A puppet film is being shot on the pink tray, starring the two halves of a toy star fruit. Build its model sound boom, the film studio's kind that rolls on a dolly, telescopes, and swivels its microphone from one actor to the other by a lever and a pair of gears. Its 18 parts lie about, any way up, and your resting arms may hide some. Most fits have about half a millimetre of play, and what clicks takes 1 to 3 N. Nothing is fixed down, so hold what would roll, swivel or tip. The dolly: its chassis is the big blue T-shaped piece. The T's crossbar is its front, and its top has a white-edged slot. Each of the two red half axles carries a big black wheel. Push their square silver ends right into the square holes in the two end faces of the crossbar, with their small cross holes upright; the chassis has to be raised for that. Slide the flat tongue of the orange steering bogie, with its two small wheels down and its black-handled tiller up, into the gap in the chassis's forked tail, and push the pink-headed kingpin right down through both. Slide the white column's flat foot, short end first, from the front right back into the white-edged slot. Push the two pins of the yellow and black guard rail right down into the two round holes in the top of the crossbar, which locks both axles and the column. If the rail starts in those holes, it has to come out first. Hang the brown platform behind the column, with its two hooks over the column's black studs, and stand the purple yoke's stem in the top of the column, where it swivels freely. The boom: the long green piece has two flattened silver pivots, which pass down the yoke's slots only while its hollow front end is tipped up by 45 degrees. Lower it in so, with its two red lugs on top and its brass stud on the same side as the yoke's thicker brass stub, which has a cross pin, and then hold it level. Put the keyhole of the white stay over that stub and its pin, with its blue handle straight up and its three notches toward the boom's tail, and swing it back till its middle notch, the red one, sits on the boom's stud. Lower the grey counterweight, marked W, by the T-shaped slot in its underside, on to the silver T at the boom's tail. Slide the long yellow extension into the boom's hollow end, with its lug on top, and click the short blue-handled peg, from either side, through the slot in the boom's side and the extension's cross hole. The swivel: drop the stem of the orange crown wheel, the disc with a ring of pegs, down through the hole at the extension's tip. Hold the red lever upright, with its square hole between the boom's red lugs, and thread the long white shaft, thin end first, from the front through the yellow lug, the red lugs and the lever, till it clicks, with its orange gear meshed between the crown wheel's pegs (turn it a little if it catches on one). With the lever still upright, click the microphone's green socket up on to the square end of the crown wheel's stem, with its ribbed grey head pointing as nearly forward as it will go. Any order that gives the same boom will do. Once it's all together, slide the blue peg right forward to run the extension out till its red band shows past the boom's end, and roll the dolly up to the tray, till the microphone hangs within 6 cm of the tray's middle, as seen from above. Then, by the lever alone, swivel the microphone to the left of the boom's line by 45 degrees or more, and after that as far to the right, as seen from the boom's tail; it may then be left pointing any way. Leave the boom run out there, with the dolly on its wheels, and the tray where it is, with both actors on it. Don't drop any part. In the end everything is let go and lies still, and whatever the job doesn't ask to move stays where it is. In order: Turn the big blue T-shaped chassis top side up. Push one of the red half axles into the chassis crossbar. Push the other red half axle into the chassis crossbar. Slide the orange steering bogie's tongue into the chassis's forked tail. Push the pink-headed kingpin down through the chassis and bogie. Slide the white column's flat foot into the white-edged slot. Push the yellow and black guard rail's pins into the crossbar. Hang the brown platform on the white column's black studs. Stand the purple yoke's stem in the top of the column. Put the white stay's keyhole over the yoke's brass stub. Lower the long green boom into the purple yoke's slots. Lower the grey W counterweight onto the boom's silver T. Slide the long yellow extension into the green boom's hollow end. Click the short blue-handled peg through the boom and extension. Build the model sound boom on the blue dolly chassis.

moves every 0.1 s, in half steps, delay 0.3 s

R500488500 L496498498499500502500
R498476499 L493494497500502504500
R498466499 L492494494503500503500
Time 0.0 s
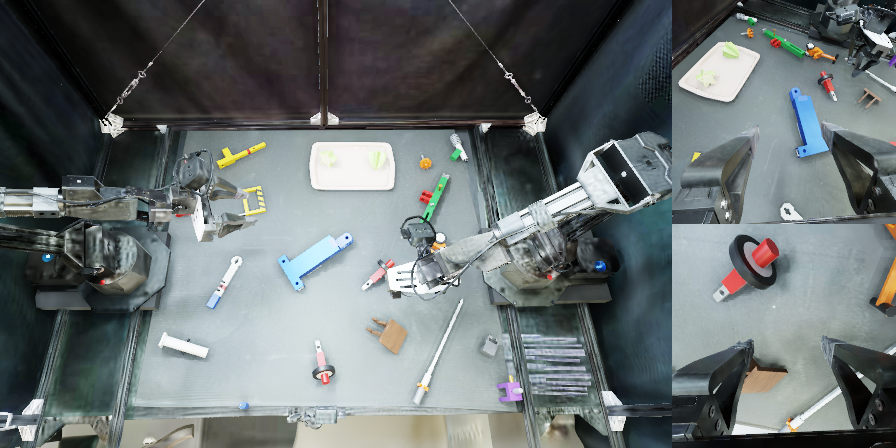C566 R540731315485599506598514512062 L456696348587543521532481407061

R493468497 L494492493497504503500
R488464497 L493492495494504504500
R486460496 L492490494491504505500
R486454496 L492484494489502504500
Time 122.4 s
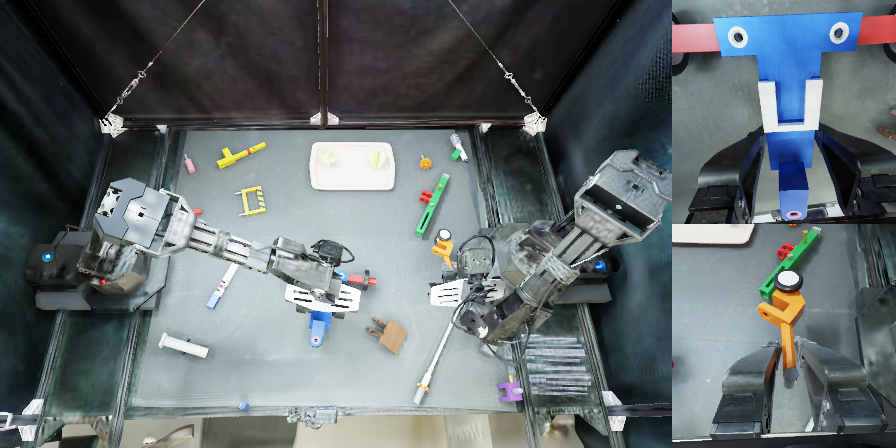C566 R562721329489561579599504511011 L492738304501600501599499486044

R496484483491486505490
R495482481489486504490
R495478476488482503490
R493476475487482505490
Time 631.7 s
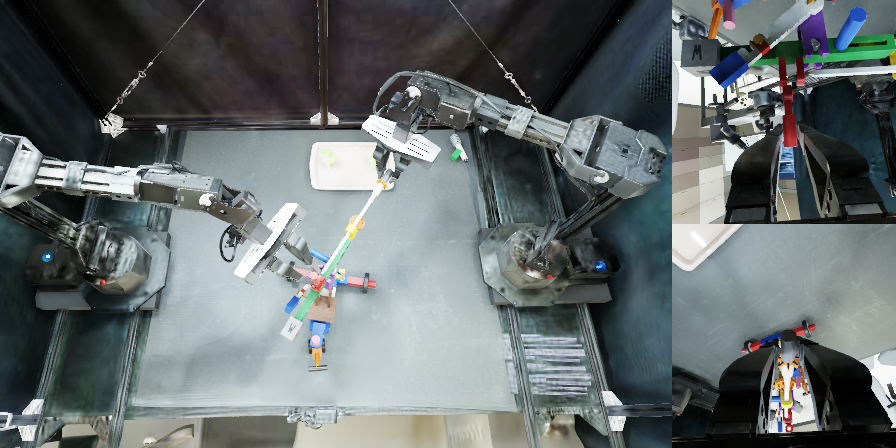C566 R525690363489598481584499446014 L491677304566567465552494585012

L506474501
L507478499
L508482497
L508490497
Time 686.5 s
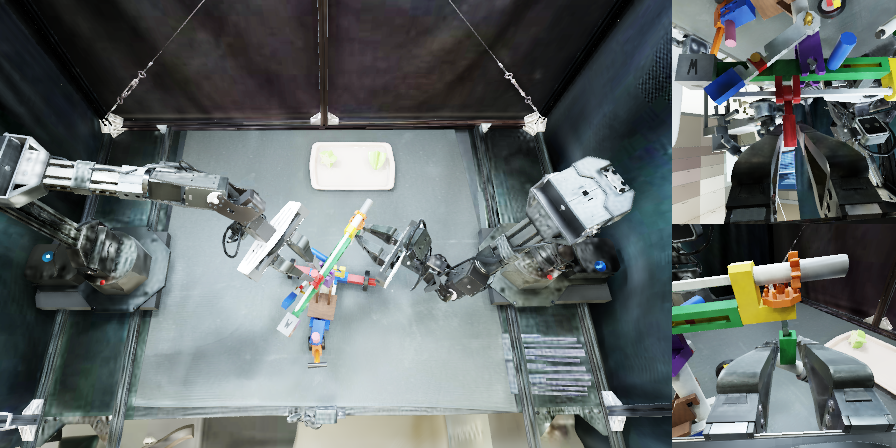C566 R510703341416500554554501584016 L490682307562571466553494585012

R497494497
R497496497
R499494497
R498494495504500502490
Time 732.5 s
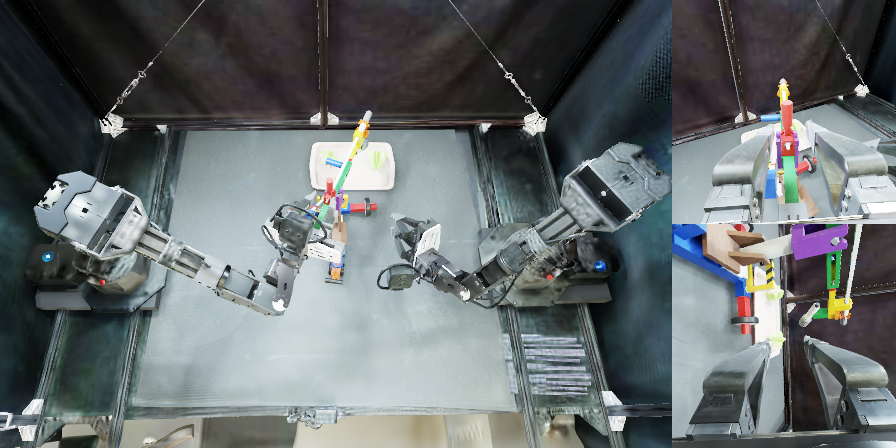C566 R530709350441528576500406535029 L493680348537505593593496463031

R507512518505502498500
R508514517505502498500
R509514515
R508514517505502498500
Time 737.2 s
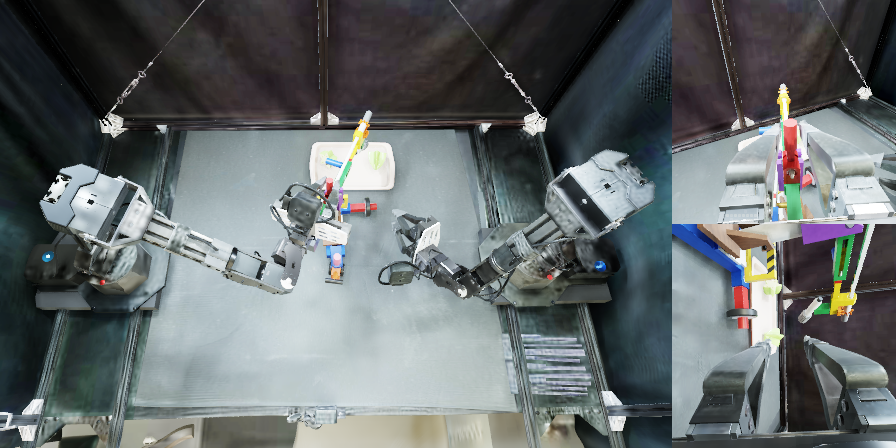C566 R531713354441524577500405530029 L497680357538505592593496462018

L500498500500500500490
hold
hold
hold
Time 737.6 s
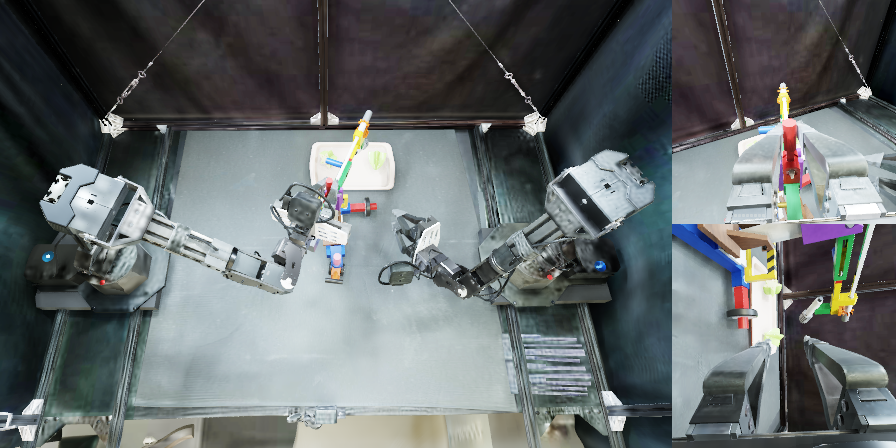C566 R531713354441524577500405530029 L497680357538505592593496462011

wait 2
L503498499503500508490
L506500496507500518491
L511500494511502529491
L514502493515502535491
L515504491517502540491
L517506492517502540491
L516508489517504540491
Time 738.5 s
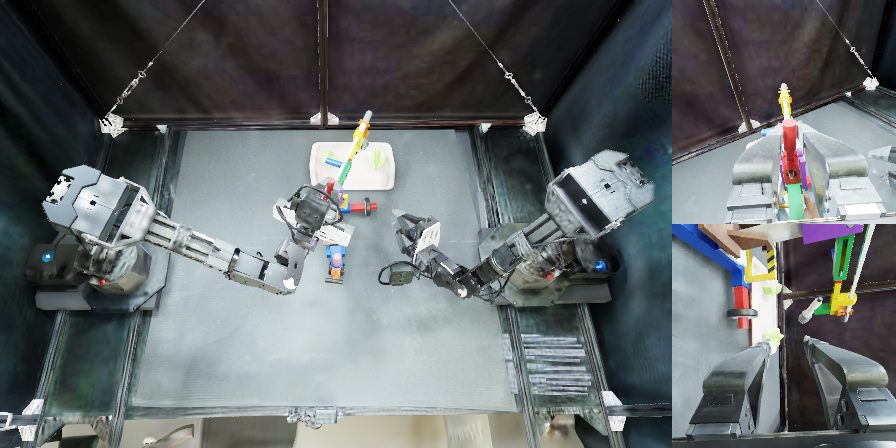C566 R531713354441524577500405530029 L498680357537506593592507462011

L516508489517504540491
L516508489517504540491
L516506489517502540491
L514508487517502540491
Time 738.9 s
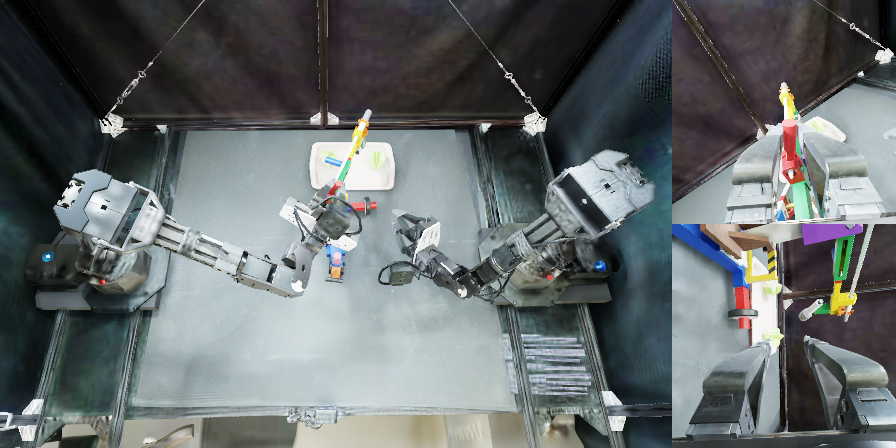C566 R531713354441524577500405530029 L500681356537506593585538464011

L514510488517504540490
L513510486516504539490
L513514486516504539490
L509508489511504524490
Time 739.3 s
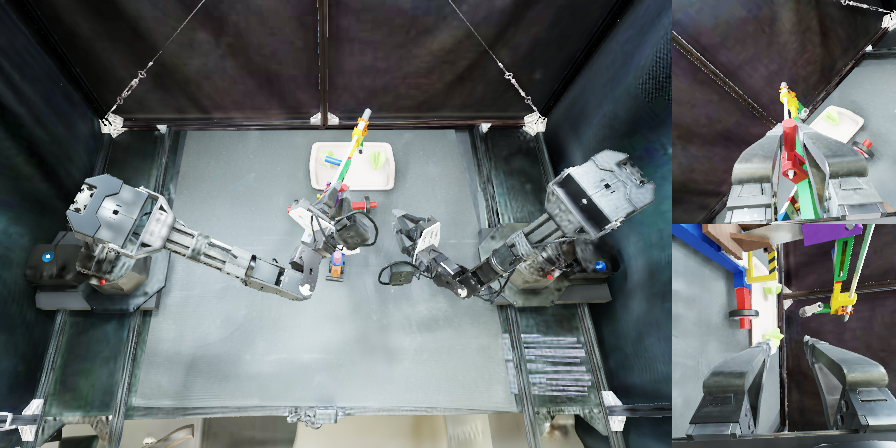C566 R531713354441524577500405530029 L502682356536506593573560467011

L507508488510504522490
L508510486513504530490
L509510489515504531490
L507508488512504527490
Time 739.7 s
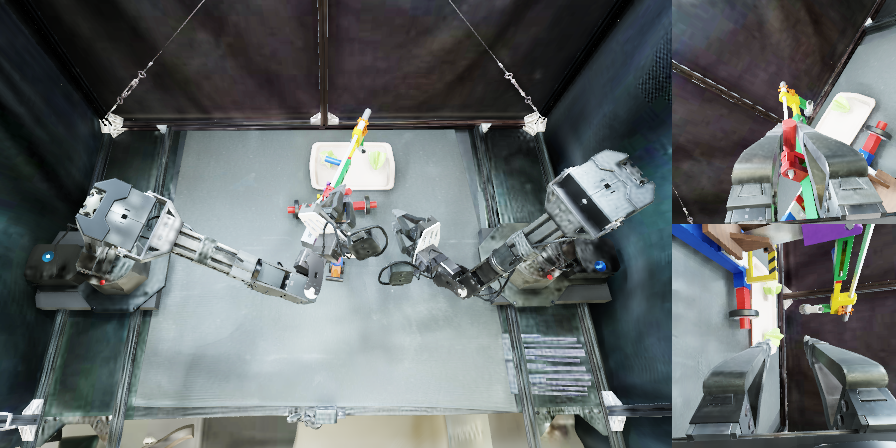C566 R531713354441524577500405530029 L504684355536506593555579473011

L505504489507502514490
L505500489
L503498493
L501498492
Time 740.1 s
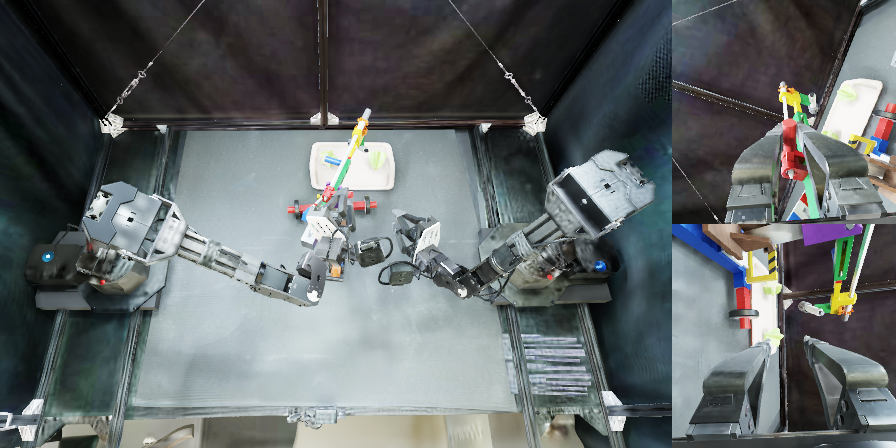C566 R531713354441524577500405530029 L505686355536506593540589478011

L501498492
L501496492
L502500494
hold
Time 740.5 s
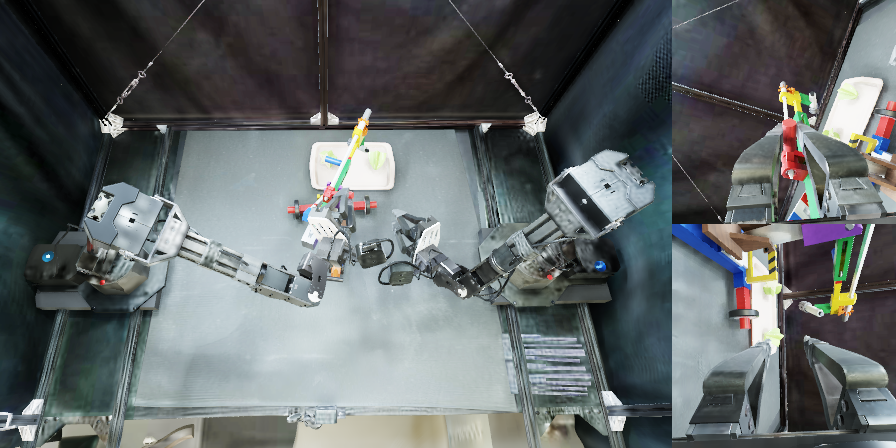C566 R531713354441524577500405530029 L505686354536506593538590479011

hold
hold
hold
L499500502500500500514
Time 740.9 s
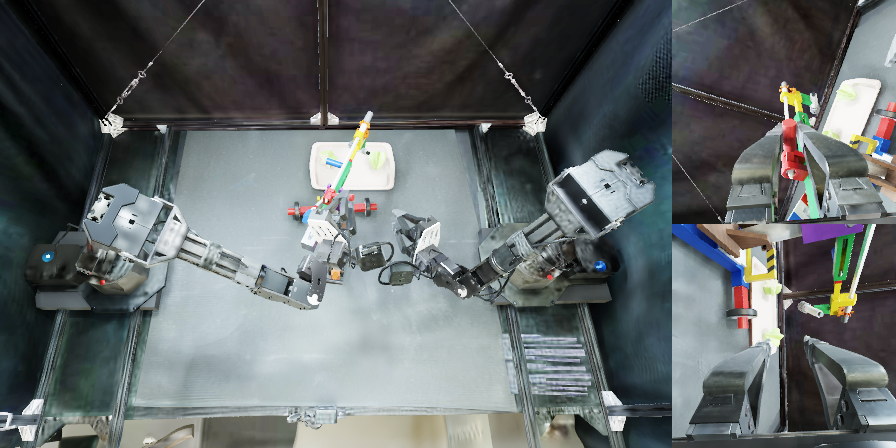C566 R531713354441524577500405530029 L505686353537506593538590479011

L499500502500500500508
L500500500500500500506
hold
hold
hold
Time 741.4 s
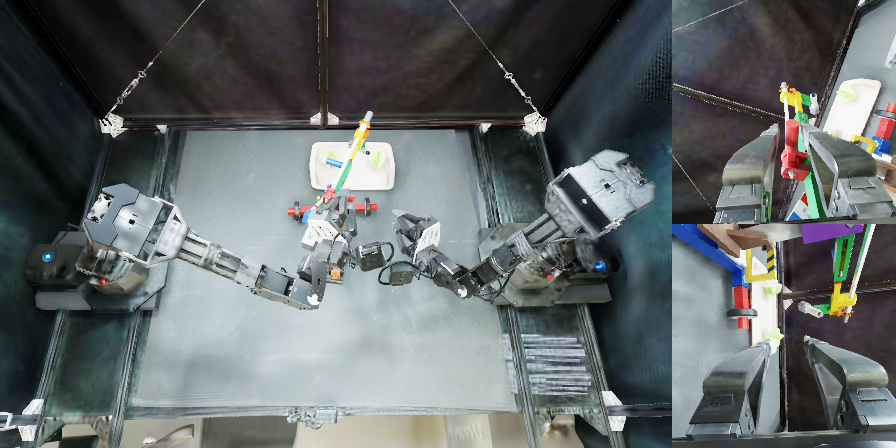C566 R531713354441524577500405530029 L505686353537506593538590479020

hold
L500500496
L501498494
L502496490
L504498486
L503498488497500501482
L501500492497500501482
L500500496500500500490
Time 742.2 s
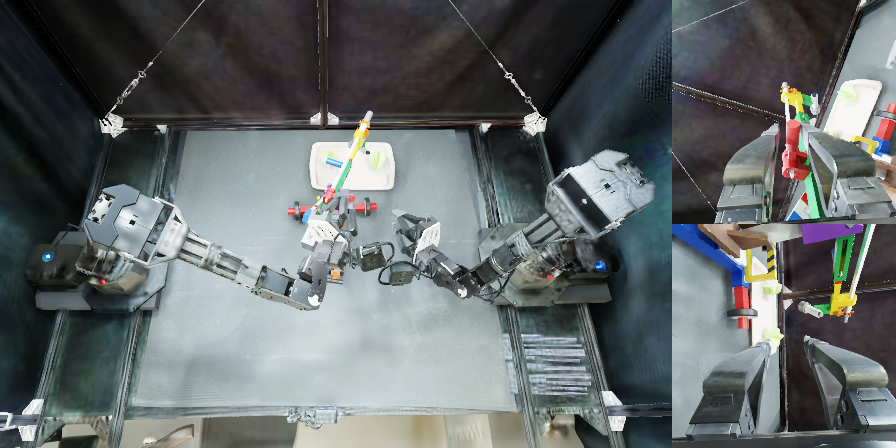C566 R531713354441524577500405530029 L506685353537505593539590480019

L500500496500500500490
L500500496500502500490
L502500496
L502500494
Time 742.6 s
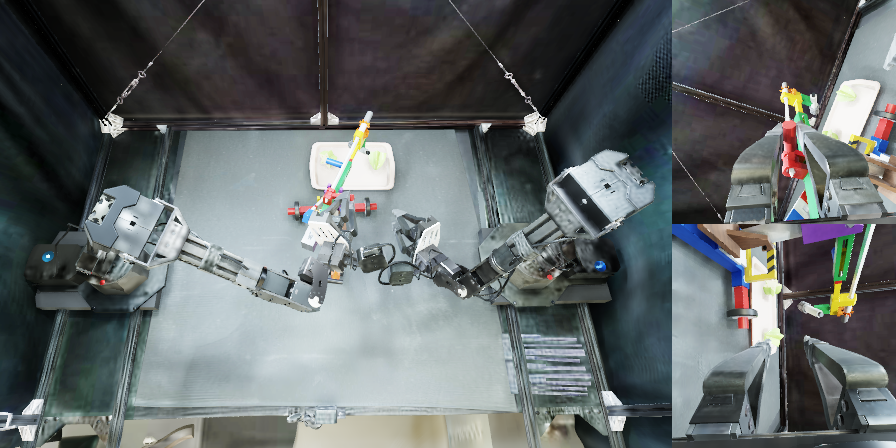C566 R531713354441524577500405530029 L506685352537506593539590479012

hold
hold
hold
hold
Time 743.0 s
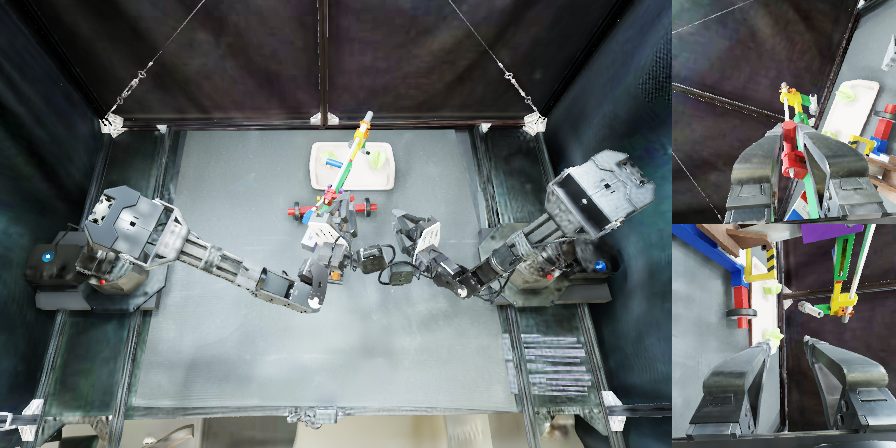C566 R531713354441524577500405530029 L506685352537506593539590479012

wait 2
L497496503497498492490
L496494505492498483490
L491490505488496473490
L489484506483496464490
L486482507483496460490
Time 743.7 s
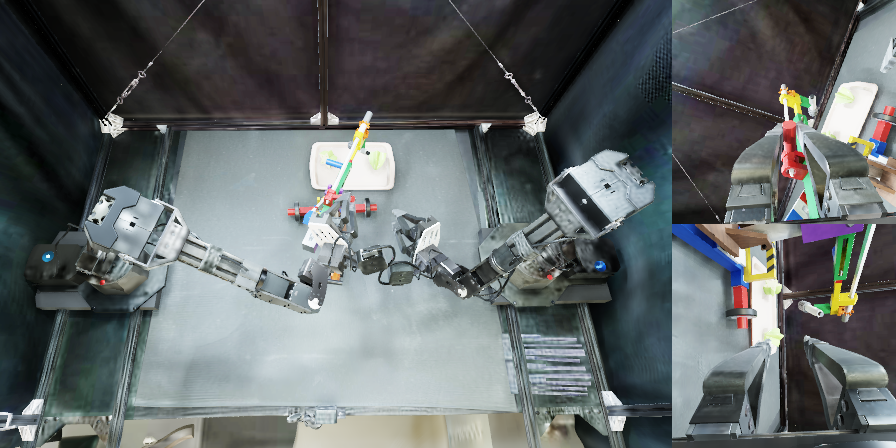C566 R531713354441524577500405530029 L506685351537505593541589478012

L483484508481496459490
L483486510481496459490
L483484510481496459490
L480486511480496461490
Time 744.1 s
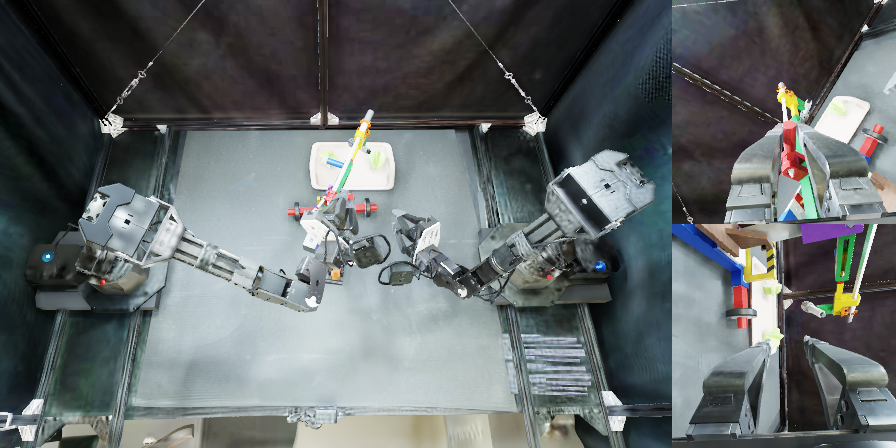C566 R531713354441524577500405530029 L505683351537505593557578473012

L479486513480496461490
L479488513482496462490
L478488515483494460490
L478490516483494460490
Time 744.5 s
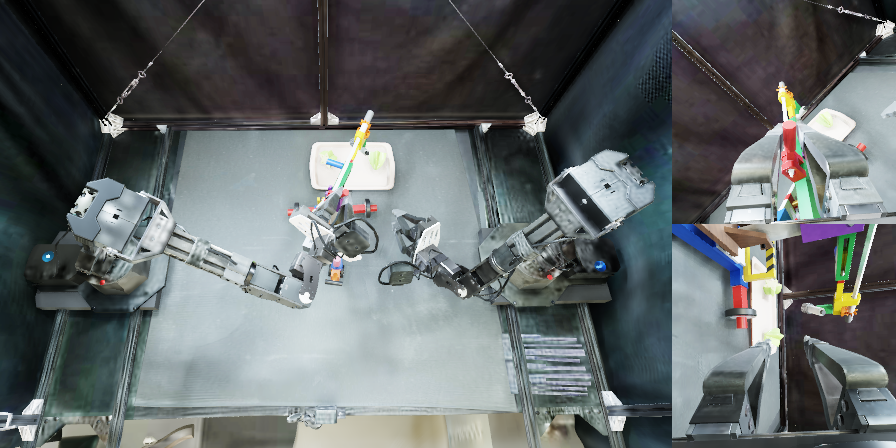C566 R531713354441524577500405530029 L503681352538505592577554466012

L478492516483494460490
L477494518482494462490
L477494518482496462490
L477496518482496462490
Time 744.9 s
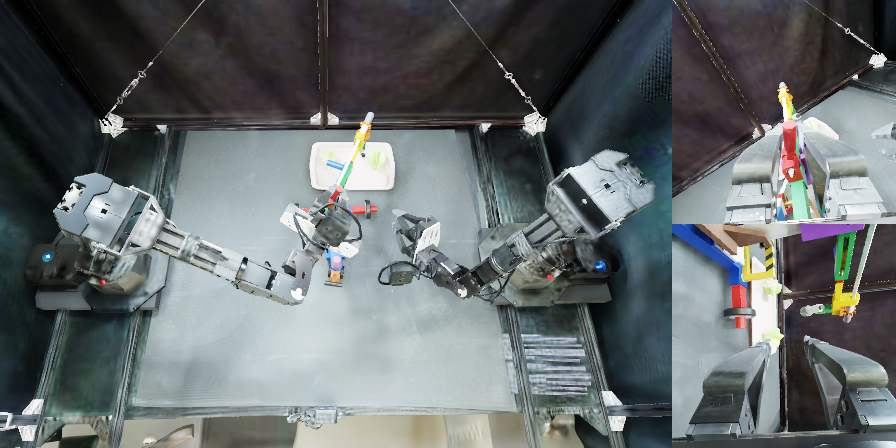C566 R531713354441524577500405530029 L500680353538505592588528462012

L477496518482494462490
L477498518482494462490
L476500516482494462490
L476502516484496462490
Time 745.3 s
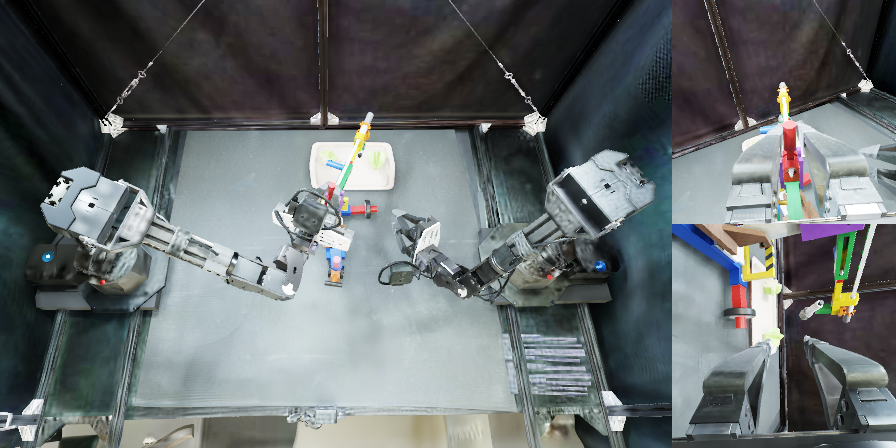C566 R531713354441524577500405530029 L497679354538506592592500462012

L477504514484496462490
L478504515484496462490
L478506516484494462490
L478508515484494462490
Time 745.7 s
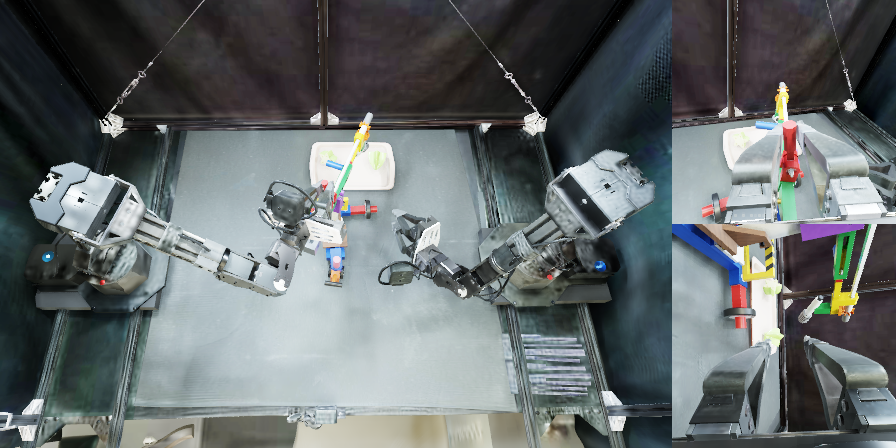C566 R531713354441524577500405530029 L494680355538507592589472465012

L478508515485494463490
L481508514485496463490
L480510515485496463490
L481512514485496465490
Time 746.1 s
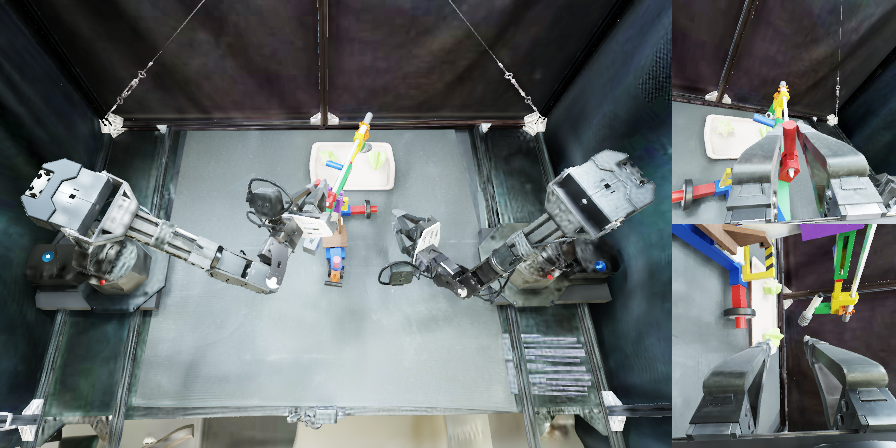C566 R531713354441524577500405530029 L492681356538507592579445472012

L483512514485496465490
L484514513485496465490
L484514513485494465490
L487510510492496479490
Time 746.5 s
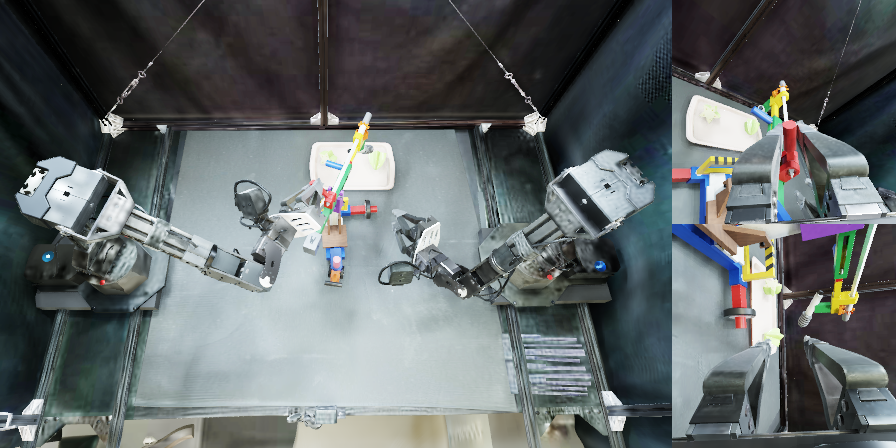C566 R531713354441524577500405530029 L490683357538507592565427479012

L490512509492496479490
L487514510490496474490
L489510510492496479490
L492510509494496484490
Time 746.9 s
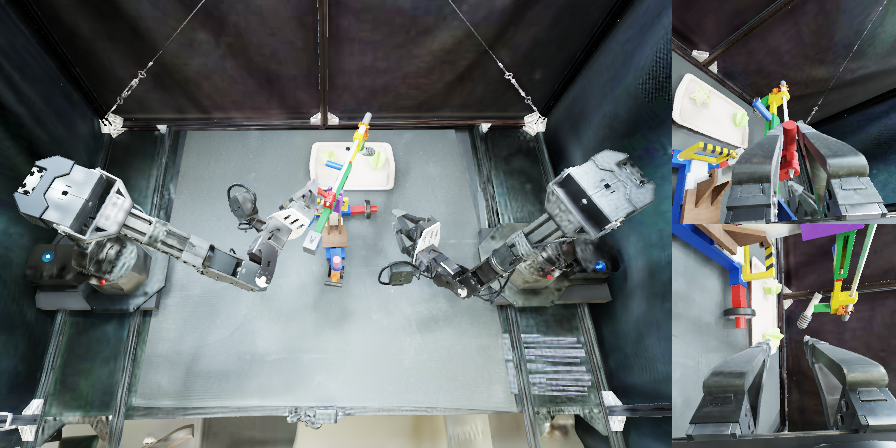C566 R531713354441524577500405530029 L488685358538507592547412487012

L492510509494496484490
L494508508498498490490
L494506508
L496502509
